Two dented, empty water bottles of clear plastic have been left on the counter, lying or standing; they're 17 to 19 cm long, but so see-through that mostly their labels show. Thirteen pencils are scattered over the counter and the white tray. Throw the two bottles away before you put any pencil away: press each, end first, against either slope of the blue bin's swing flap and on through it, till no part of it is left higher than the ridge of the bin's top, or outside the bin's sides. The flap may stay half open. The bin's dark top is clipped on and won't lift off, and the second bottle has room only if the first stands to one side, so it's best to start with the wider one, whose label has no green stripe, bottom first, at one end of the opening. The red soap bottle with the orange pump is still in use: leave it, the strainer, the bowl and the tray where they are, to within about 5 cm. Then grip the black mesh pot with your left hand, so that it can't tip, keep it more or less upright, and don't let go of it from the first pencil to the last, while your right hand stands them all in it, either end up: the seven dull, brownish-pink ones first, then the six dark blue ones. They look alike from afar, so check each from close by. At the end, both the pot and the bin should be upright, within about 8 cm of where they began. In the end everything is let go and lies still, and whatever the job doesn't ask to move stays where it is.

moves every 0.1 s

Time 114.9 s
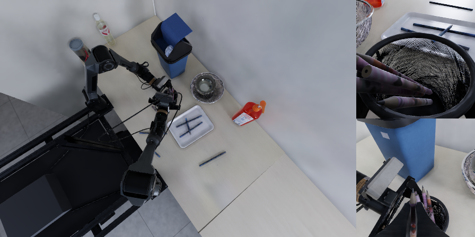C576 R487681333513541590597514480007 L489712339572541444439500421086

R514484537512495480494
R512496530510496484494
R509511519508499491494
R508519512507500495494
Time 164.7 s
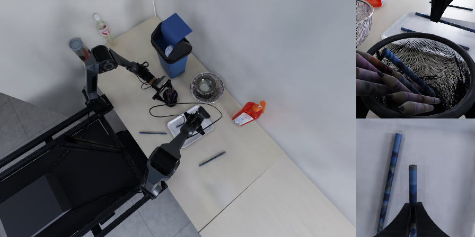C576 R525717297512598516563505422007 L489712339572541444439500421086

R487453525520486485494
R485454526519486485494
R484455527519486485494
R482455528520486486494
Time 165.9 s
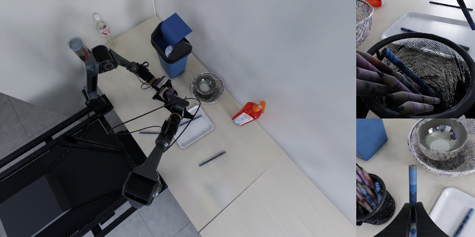C576 R507687320527563573591509459007 L489712339572541444439500421086

R477455530520489489494
R477455530520489489494
R476455530520489489494
R476457531520490490494
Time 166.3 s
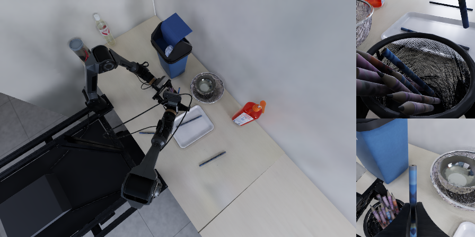C576 R499677329523545586596506471007 L489712339572541444439500421086

R475460532520490491494
R478470533518491491494
R481476534517492492494
R486491528513494493494
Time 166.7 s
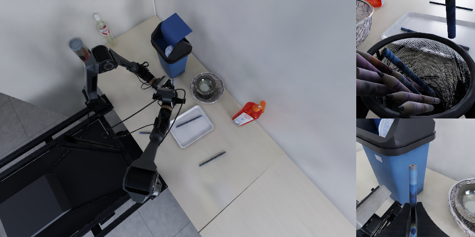C576 R493673338517530594598503481007 L489712339572541444439500421086

R491504521510496495494
R495517513506498496494
R497523508505499497494
R498516505503499498494
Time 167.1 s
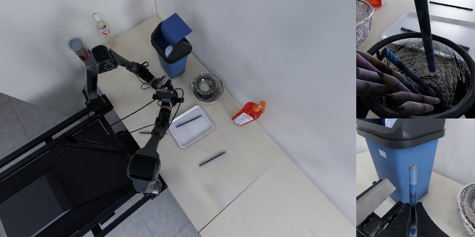C576 R491682342515525595599500484007 L489712339572541444439500421086

R499512504503500498494
R500509504503500498494
R500509504504500498494
R500507504503500499494
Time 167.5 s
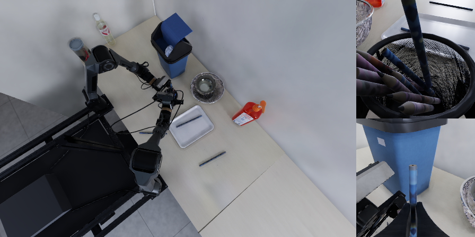C576 R491688342515525596599500484007 L489712339572541444439500421086

R500504503503500499494
R500501503503500499494
R501501503
R501501504
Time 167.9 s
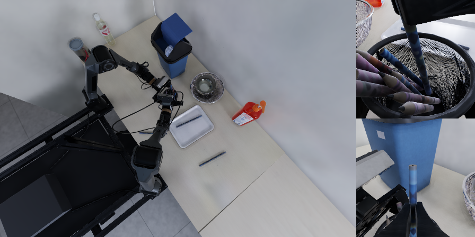C576 R491692342515525596599501484007 L489712339572541444439500421086

R502500504
R501499503
R501498503
R502496503
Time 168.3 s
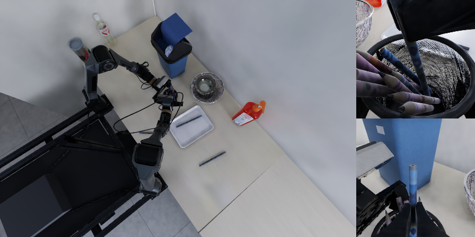C576 R491694342515525596599501484007 L489712339572541444439500421086

R502493504
R502492504
R501491504
R502491504
R502491503
R502492503
R501492503
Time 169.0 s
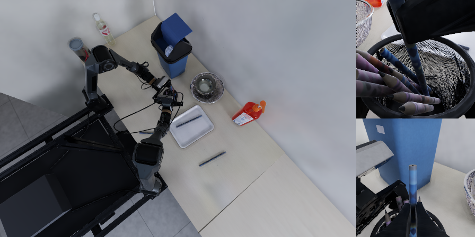C576 R491694342515524596599500485007 L489712339572541444439500421086

R501493503
R501495502
R500496501
R500497501
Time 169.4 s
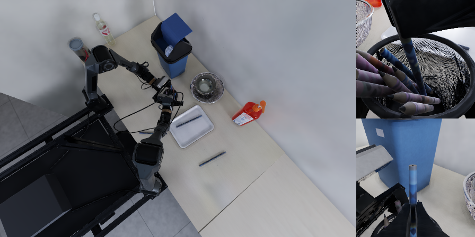C576 R491693342515523596599500484007 L489712339572541444439500421086

hold
hold
hold
hold
R500500500500500500520
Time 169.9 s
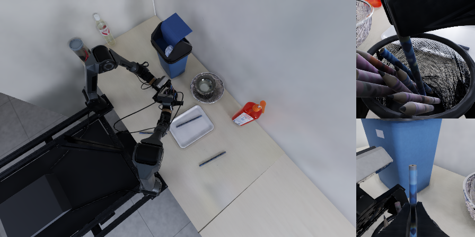C576 R491693343515523596599500484009 L489712339572541444439500421086

R500500500500500500520
R500500500500500500514
hold
hold
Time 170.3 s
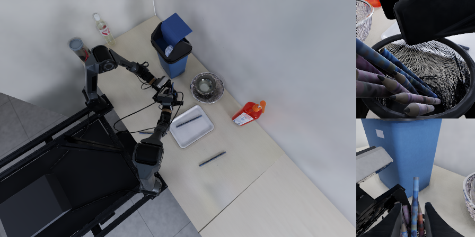C576 R491693343515523596599500484025 L489712339572541444439500421086

hold
R501498494498500500500
R502497488497501500500
R507498476493502500500
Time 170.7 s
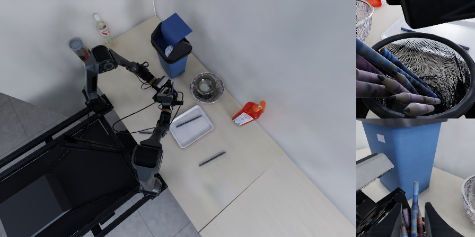C576 R491690341516522596599500484025 L489712339572541444439500421086

R511503466490504501500
R518508460487506501500
R522510458486507502500
R525512458486508502500
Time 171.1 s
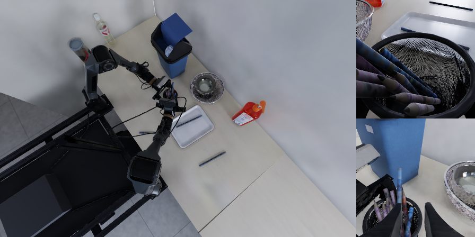C576 R496689330521532592598498478025 L489712339572541444439500421086

R527514458486509503500
R527515459486509503500
R528516459486510503500
R528516459486510503500
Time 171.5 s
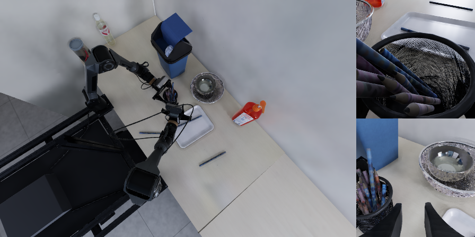C576 R505691318529544585595497468025 L489712339572541444439500421086

R528517460486510504500
R528518460486511505500
R528518460486511505500
R527518460486511506500
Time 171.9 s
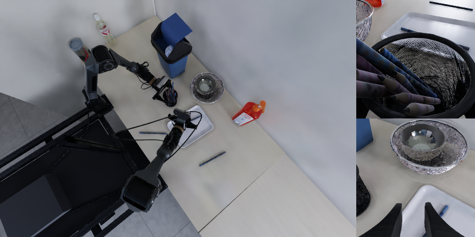C576 R515693306537555575590497457025 L489712339572541444439500421086

R527518460486511506500
R527519460486512507500
R528517461486512508500
R529515462487513508500
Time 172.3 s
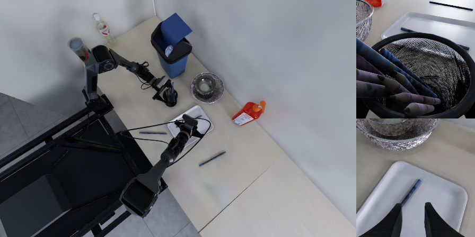C576 R524698294542568560584495446025 L489712339572541444439500421086

R530513464488513508500
R529513464488513509500
R529513464488512509500
R528516464488512511500
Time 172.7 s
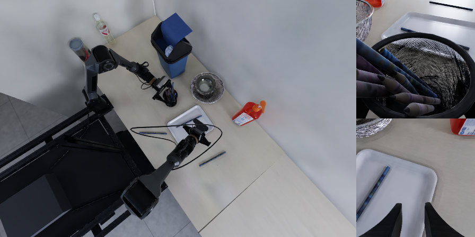C576 R535699283545577546576495435025 L489712339572541444439500421086

R528519464487512512500
R527521464487513513500
R527521464487513514500
R526521463487513515500
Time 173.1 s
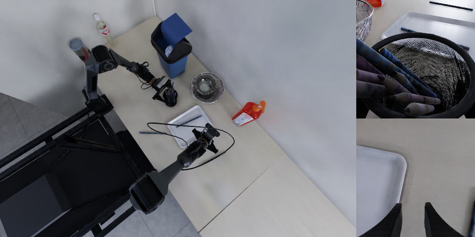C576 R545703273540586531567495426025 L489712339572541444439500421086

R526521463488513516500
R526522463488513517500
R525522463488512517500
R523522465489511518500
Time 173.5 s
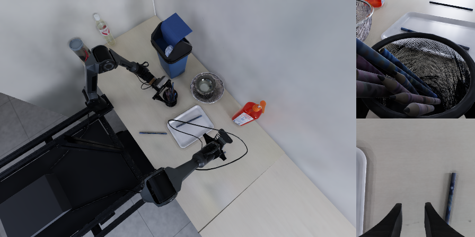C576 R555708263529594516556497417025 L489712339572541444439500421086

R519521469490510517500
R512518475492507514500
R508517479494506513500
R506516482494505512500
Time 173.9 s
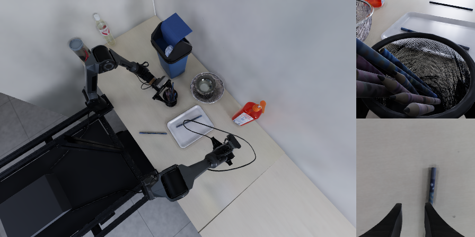C576 R561711256518598507550497413025 L489712339572541444439500421086

R505515483495504511500
R502513486495503509500
R501512488496502509500
R500512490496502509500
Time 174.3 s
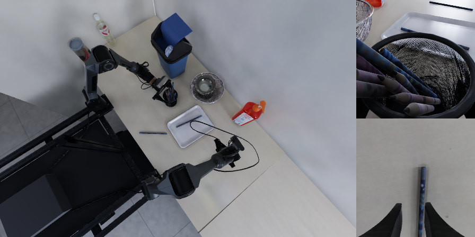C576 R564713253511599504547498412025 L489712339572541444439500421086

R500512490496502509500
R499513489496502509500
R498511491497502507500
R497511492497502507500
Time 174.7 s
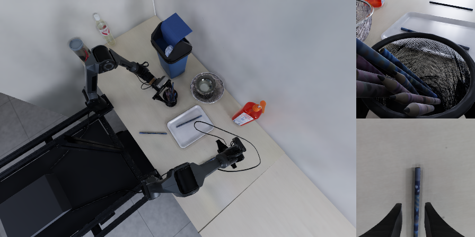C576 R565715252506600502546499411025 L489712339572541444439500421086

R497511493497501508500
R496510493497501507500
R495508493498501506500
R494507494498501504500
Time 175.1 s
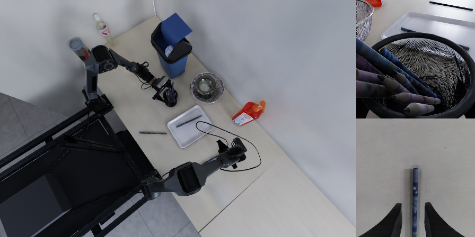C576 R566716251503600501546499411025 L489712339572541444439500421086

R495507495498501504500
R495507496498501504500
R495506496498501504500
R496505496499501503500
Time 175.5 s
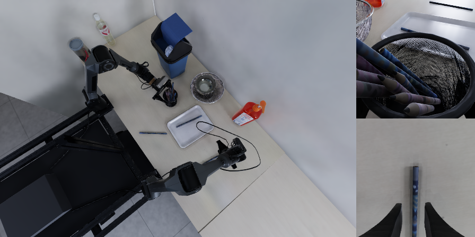C576 R565717251501600500546499411025 L489712339572541444439500421086

R498503497
R499502498
hold
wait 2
R499511500
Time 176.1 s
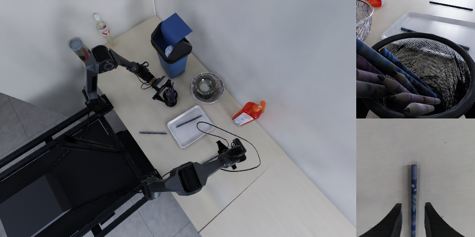C576 R565718250500600499545499411025 L489712339572541444439500421086

R499521500
R499528499
R500530500
R501522501500500499489
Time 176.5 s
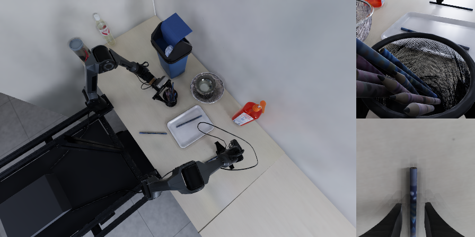C576 R564726249498600499545499411023 L489712339572541444439500421086

R501514501500500499489
R501506502501500499494
R501503502
R501504502
R501503501
R501503501
R501503501
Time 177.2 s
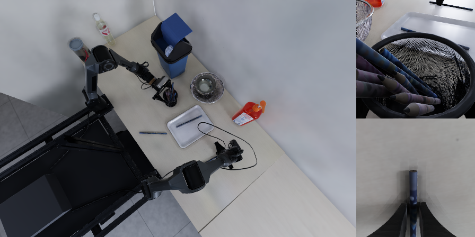C576 R564727250499600499545500411015 L489712339572541444439500421086

R501503501500500499485
R501503501500500499485
R500503500500500500494
R500503500500500500494
R500503500500500500494
R499498501500499498494
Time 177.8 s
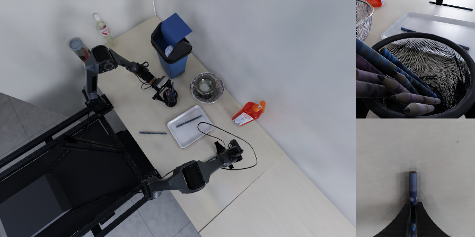C576 R564727250499600500545500411007 L489712339572541444439500421086

R497493503501499496494
R493483508503497493494
R489473513504496490494
R486465520505494487494
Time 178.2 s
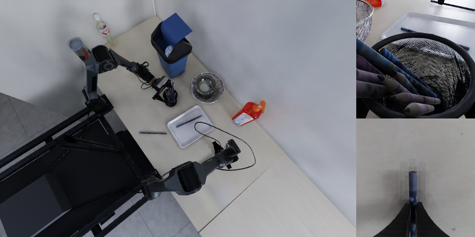C576 R561725251506600502547499412007 L489712339572541444439500421086

R484459526506492486494
R482460528506491485494
R480462528507491486494
R479464529507491486494
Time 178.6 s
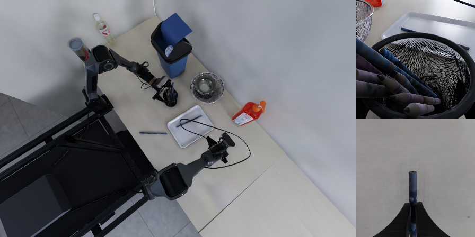C576 R555714260520598510555498416007 L489712339572541444439500421086

R479464529508490486494
R478465530508490486494
R478466530509489486494
R478466531509489487494
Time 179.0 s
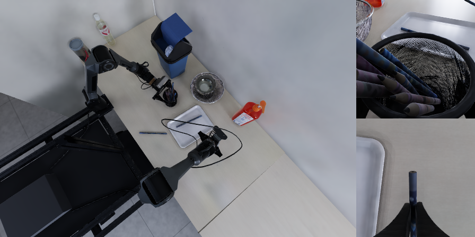C576 R547706269531593521563496423007 L489712339572541444439500421086

R478467531510489487494
R477467532511489488494
R476467532511489488494
R475468532511489488494
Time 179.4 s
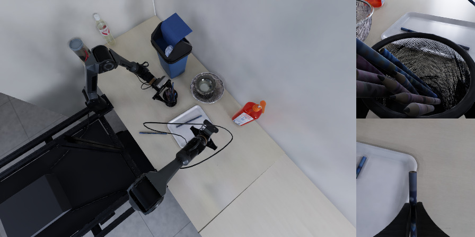C576 R539698279539585535572496431007 L489712339572541444439500421086

R475468532512489489494
R475468532512489489494
R475468532512489490494
R474468533513489491494
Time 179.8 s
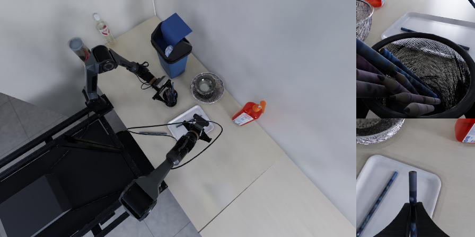C576 R531691289542576549580496440007 L489712339572541444439500421086

R474468533513489491494
R474468533513489491494
R473468533513489492494
R473469532513489493494
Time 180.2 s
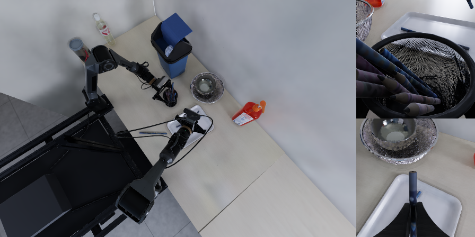C576 R523685300541566563586496449007 L489712339572541444439500421086

R473469532513489493494
R473469532514489494494
R472469533514490494494
R472469533514490495494
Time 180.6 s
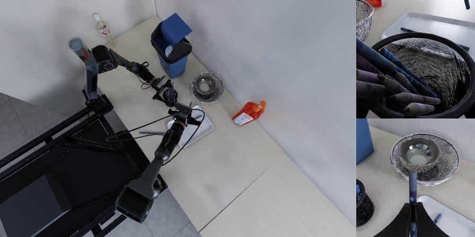C576 R514678310536554576591497459007 L489712339572541444439500421086

R472470533513490495494
R473471534513490496494
R473470536514490496494
R472470537514490496494
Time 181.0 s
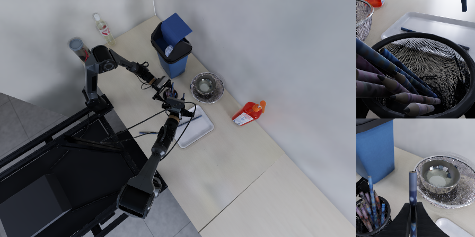C576 R506673320530543585595498468007 L489712339572541444439500421086

R472470537514490496494
R472471538514491497494
R472472538514491497494
R474476537513492498494
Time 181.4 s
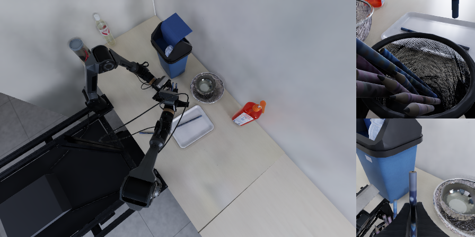C576 R497668332522531592597499477007 L489712339572541444439500421086

R475480537513492498494
R481494530510494499494
R486505523508495499494
R492518514505497499494
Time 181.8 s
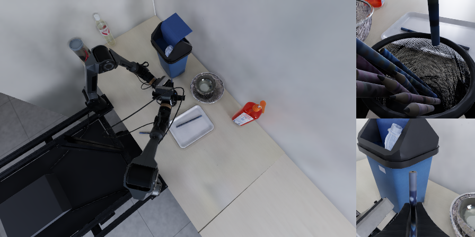C576 R492670341517523596598500483007 L489712339572541444439500421086

R495524508504498499494
R495518504
R496516502
R496514503
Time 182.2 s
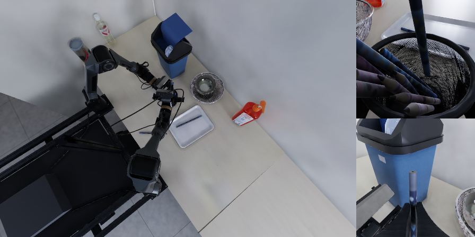C576 R492679342516521596599500484007 L489712339572541444439500421086

R497513503
R497510502
R497507502
R497505502
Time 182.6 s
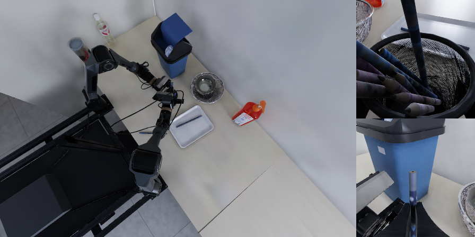C576 R491684342516521597599500484007 L489712339572541444439500421086

R498504502
R498505502
R498504502
R499500502
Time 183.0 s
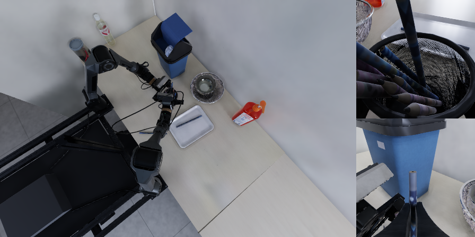C576 R491688342516521597599500484007 L489712339572541444439500421086

R499499502
R498499502
R498498502
R498497502
